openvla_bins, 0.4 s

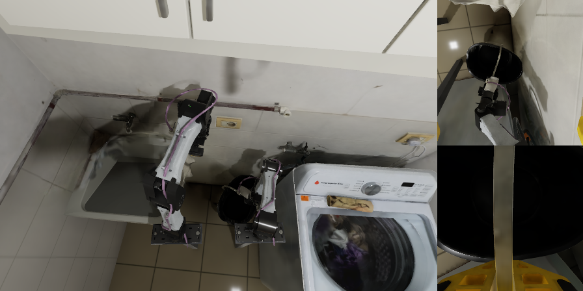R 190 340 1400, -21 25 95, 49 -81 32, 8. L -76 -23 850, -6 31 95, 17 -93 32, 94. Camera 988, 2 -47 -88

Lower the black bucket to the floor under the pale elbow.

132 133 139 127 128 128 0 128 128 128 128 128 128 254
